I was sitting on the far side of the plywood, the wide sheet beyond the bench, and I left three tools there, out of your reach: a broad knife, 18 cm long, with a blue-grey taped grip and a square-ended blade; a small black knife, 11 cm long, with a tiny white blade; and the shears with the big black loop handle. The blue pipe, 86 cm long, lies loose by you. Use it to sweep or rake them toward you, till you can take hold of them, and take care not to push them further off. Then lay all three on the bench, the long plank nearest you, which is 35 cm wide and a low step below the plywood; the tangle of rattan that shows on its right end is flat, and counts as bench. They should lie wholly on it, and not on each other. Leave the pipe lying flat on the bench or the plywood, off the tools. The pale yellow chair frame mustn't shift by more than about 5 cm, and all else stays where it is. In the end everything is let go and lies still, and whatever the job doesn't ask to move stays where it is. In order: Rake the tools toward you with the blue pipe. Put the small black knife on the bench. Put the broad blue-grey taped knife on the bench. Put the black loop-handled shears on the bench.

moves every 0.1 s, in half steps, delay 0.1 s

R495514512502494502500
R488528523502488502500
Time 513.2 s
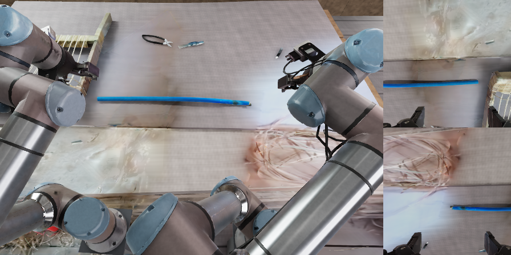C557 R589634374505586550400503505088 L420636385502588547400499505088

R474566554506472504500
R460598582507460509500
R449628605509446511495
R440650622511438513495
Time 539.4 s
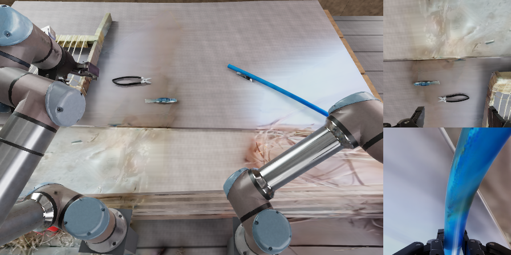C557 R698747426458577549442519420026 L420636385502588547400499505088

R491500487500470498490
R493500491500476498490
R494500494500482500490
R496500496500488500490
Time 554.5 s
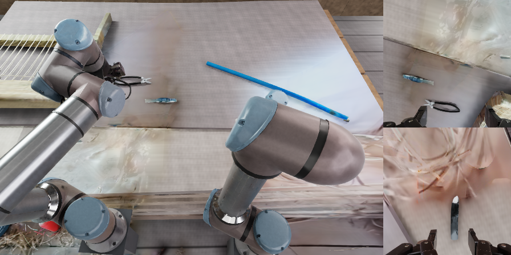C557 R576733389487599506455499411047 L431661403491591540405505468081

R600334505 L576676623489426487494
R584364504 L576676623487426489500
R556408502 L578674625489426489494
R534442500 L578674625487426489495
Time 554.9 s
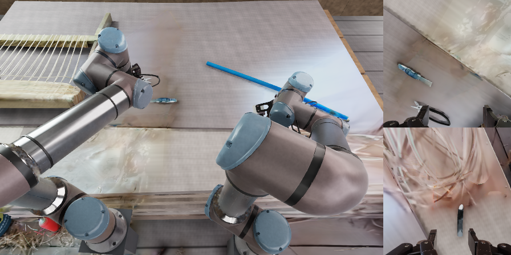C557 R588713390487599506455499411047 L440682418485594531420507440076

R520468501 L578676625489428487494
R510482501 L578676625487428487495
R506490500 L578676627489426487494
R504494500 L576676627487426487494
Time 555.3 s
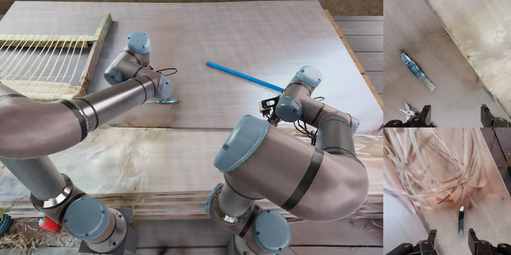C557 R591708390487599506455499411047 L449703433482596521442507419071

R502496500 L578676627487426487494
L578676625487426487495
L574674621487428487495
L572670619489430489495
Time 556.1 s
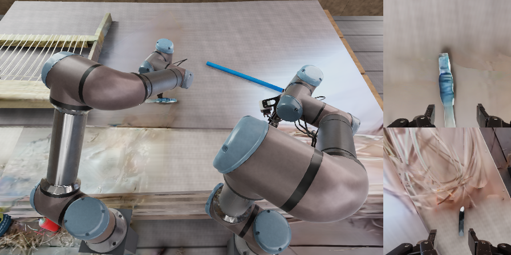C557 R591707390487599506455500411047 L467741461485599502495501400061

L509526517498490498500
L503514508
L502508504
L500504502
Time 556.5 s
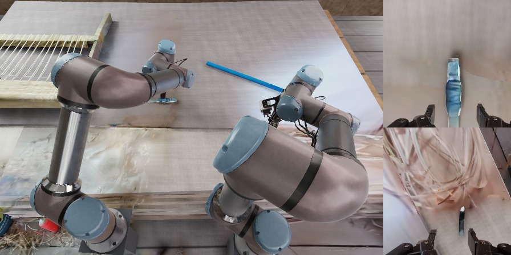C557 R591707390487599506455500411047 L468746464486599500501500400061

hold
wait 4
L496512498
L490526497500498500500
L490544495
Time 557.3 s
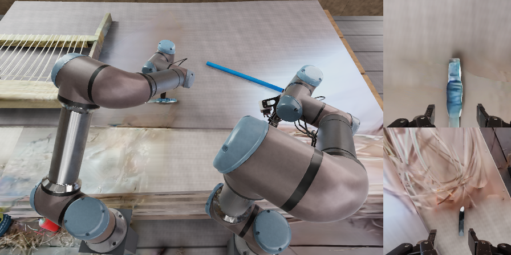C557 R591708390487599506455500411047 L468746464486599500502500400061

L488560493
L492566495
L494568496
L496558496
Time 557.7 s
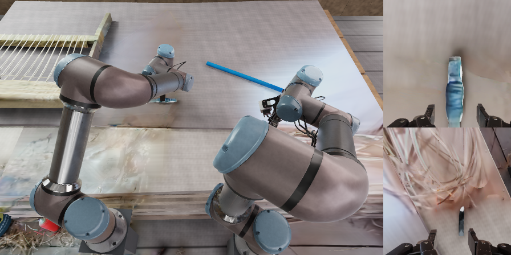C557 R591708390487599506455500411047 L467752464486599500503500400061

L498548498
L498532498
L498520498
L498512498
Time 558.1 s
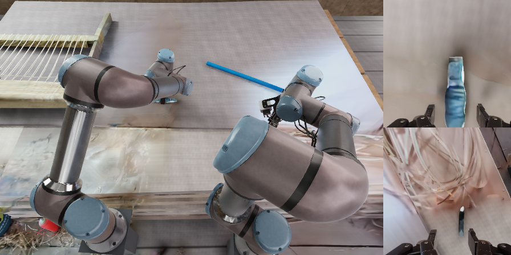C557 R591708390487599506455500411047 L467758464486599500503500400061

L498508498
L500504498
hold
hold
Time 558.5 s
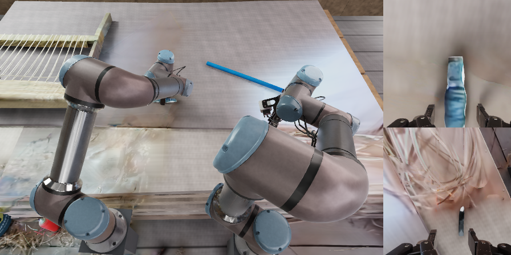C557 R591708390487599506455500411047 L467759464486599500503500400061

hold
hold
L500498498500498500460
L500498498500498500460
L500498500500498500460
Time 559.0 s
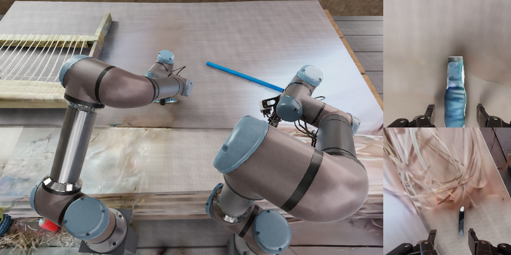C557 R591708390487599506455500411047 L467760464486599500503500400061

L502498500
L502498502500500500460
L502498502500500500466
L502488502500500500470
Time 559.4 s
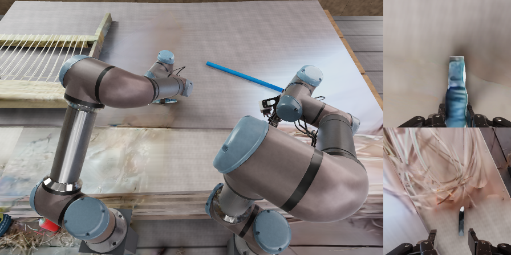C557 R591708390487599506455500411047 L466760463486599499504500400031

L502478502500500500470
L502450500500500500470
L502426500
L508416476
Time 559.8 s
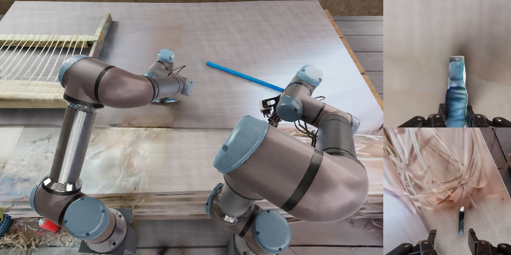C557 R591708390487599506455500411047 L467757463486599499504499400031

L513416453
L522436405
L531460366
L537478332
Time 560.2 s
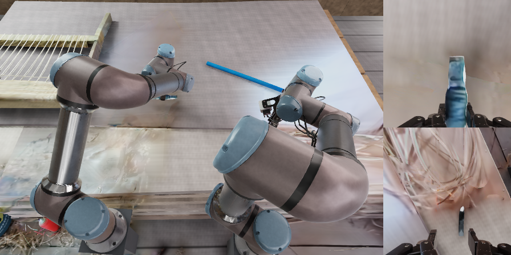C557 R591708390487599506455500411047 L468748458486599499504500400031

L543492310
L546500297
L546504291
L546506287
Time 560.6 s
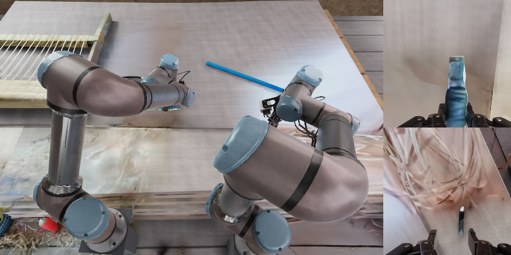C557 R591708390487599506455500411047 L474746437486599499504500400031

L544508286
L544508288
L544510290
L538526316
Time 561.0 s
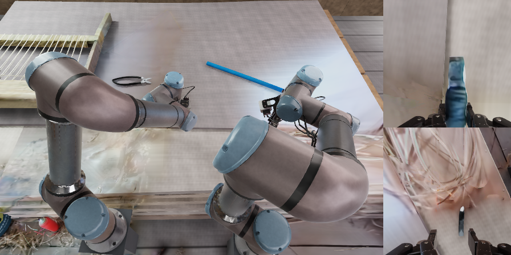C557 R591708390487599506455500411047 L480746411486599499504500400031

L532542344
L521566391
L513586431
L507586462
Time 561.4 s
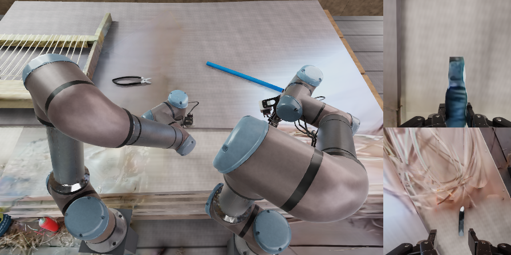C557 R591708390487599506455500411047 L484751392486599499504500400031

L501582480
L499562490
L498546494
L498530496
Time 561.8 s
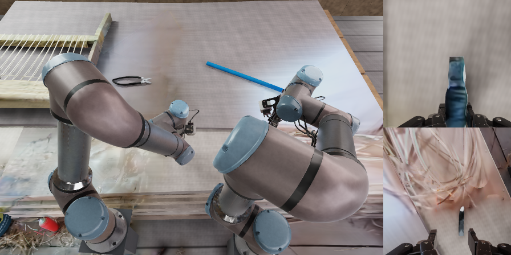C557 R591708390487599506455500411047 L485760388486599499504500400031

L498518498
L498512498
L498508498
L498506498
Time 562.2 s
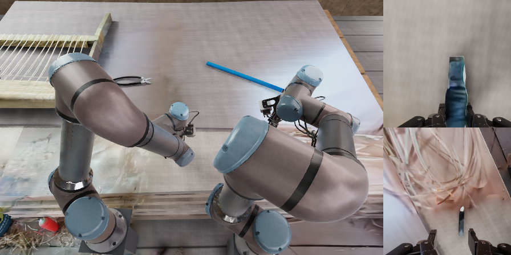C557 R591708390487599506455500411047 L485763388486599499504500400031

L498504498
hold
hold
L500500500500500498530
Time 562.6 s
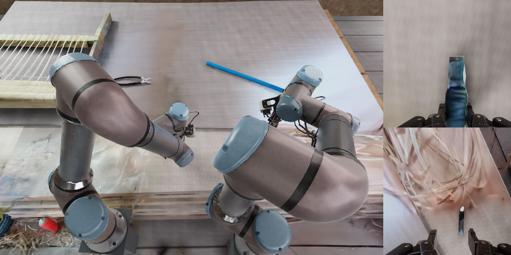C557 R591708390487599506455500411047 L485763388486599499504500400031

L500500500500500498530
L500500500500500498530
L500500500500500500530
L498500502500500500525
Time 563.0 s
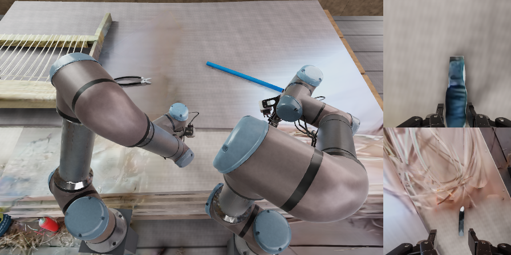C557 R591708390487599506455500411047 L485763388487599499504500400043

L500498502500500500510
L500498502
L500498500
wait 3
L502484500
L502472500
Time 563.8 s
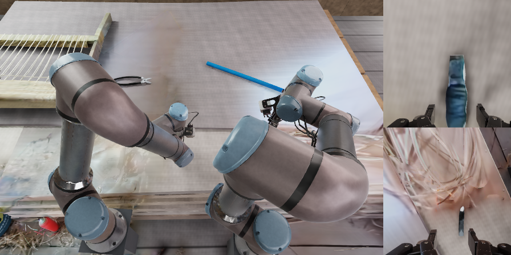C557 R591708390487599506455500411047 L484763388487599499504500400061

L500436504
L498404506
L484396531500502500500
L468396556
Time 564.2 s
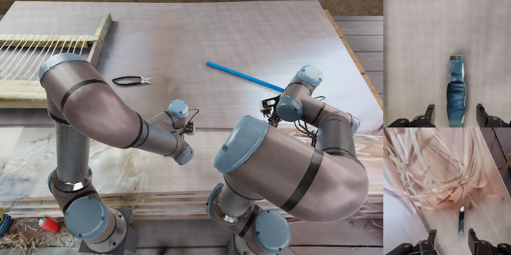C557 R591708390487599506455500411047 L484757388487599499504500400061

L445424599500506500495
L425448635500506500495
L409472664500508500492
L400488682500508502492
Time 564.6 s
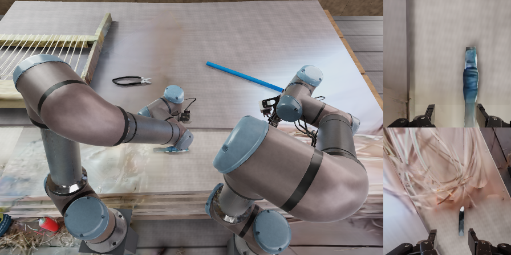C557 R591708390487599506455500411047 L479746399487599500502500400059

L393498691500510502493
L389502695500510502494
L387504697500510500494
L387506697500510500494
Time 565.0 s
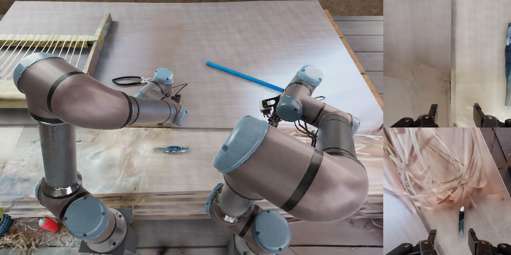C557 R591708390487599506455500411047 L467745421486599500498500400052

L387506697500510500494
L387506697500510500494
L387506699500508502493
L387506699498508502494
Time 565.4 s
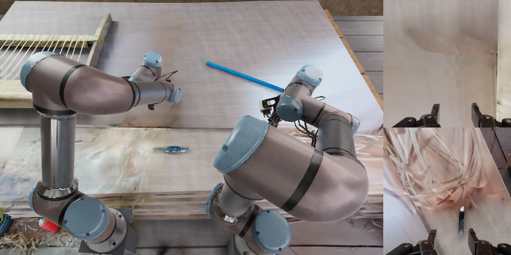C557 R591708390487599506455500411047 L454745446487599501494500400047

L387508699498508502493
L387508697498510500494
L387508697500510500494
L387508695500510500495
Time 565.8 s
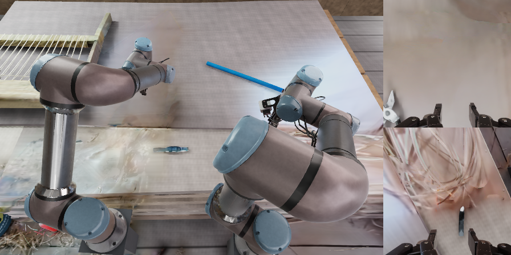C557 R591708390487599506455500411047 L441745470486599501490500400040

L389508691500510500494
L391508687500508502495
L410508654498508502500
L426508623
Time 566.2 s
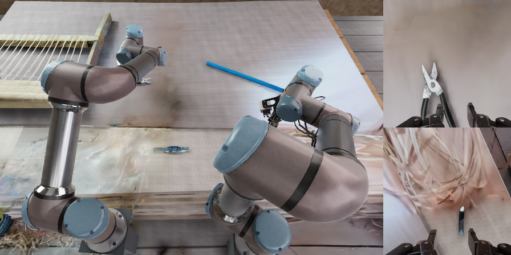C557 R591708390487599506455500411047 L428745494486599502486500401035

L451508579
L469508546
L482508523
L491510509
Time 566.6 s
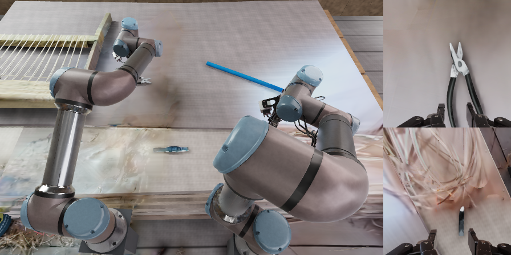C557 R591708390487599506455500411047 L421745506486599502485500401034

L496508504
L498508500
L500506498
L500504498
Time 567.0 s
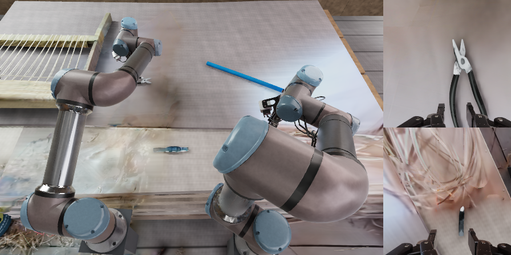C557 R591708390487599506455500411047 L420746507486599501484499401034

hold
hold
hold
hold
hold
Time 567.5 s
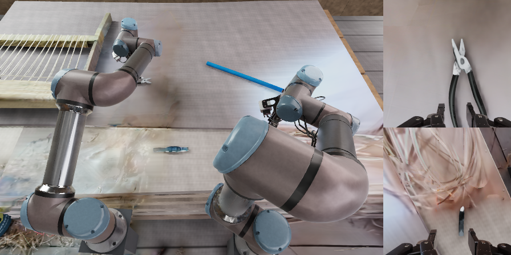C557 R591708390487599506455500411047 L420746506486599501484499401034

L502496500
L502494502
L502494502
L502494502
L502496502
L502496502
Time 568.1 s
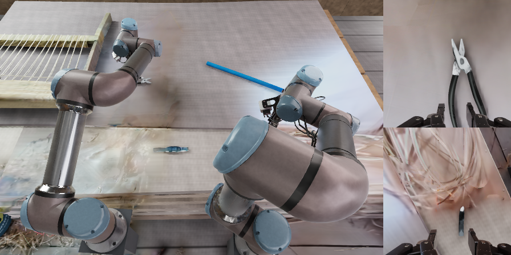C557 R591708390487599506455500411047 L420746506486599501484499401034

hold
hold
hold
hold
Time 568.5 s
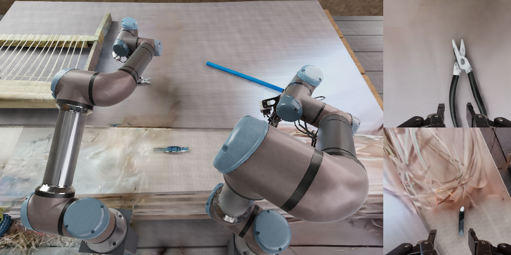C557 R591708390487599506455500411047 L421746507486599502484499401034

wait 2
L492516499
L486528503
L484544503
L482562503
L486570501
L490572501
L492564499
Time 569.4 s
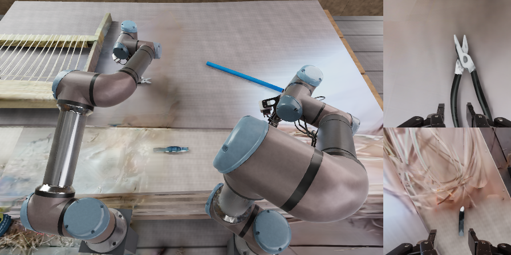C557 R591708390487599506455500411047 L419751507486599502484499401034

L494556498
L496540498
L496528498
L496518498
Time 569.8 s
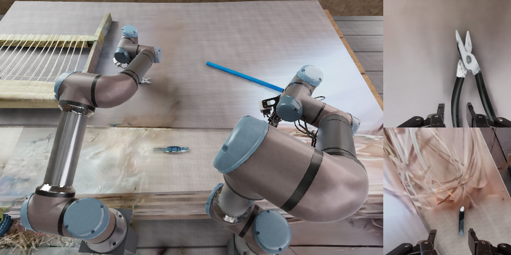C557 R591708390487599506455500411047 L419757507486599502484500401034

L496514498
L496510498
L496510498
L496508498
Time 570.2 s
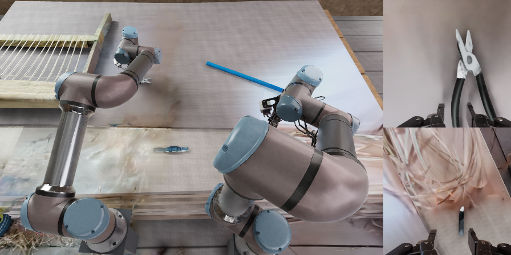C557 R591708390487599506455500411048 L419758507486599502484499401034

L496506498
L498504498
hold
hold
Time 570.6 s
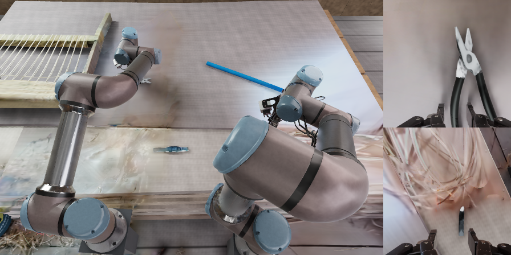C557 R591708390487599506455500411048 L418759507486599501484499401034

hold
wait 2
L502498500502500498467
L502498500502500498467
L502498500502500498467
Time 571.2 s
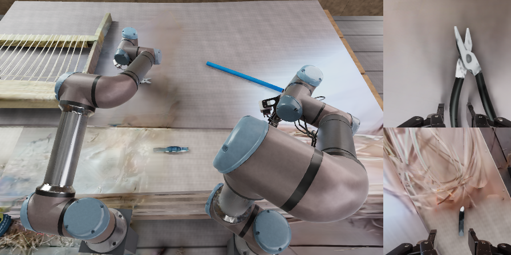C557 R591708390487599506455500411048 L418760507486599501484499401034

L500494502
L500492502502500500479
L500494502500500500488
L500484502500500500488
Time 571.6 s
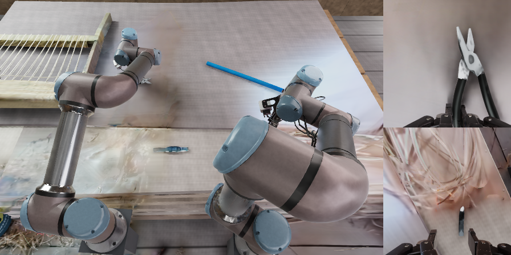C557 R591708390487599506455500411048 L419760507487599502484500401013

L500476500500500500488
L500448498
L500424496
L498418468
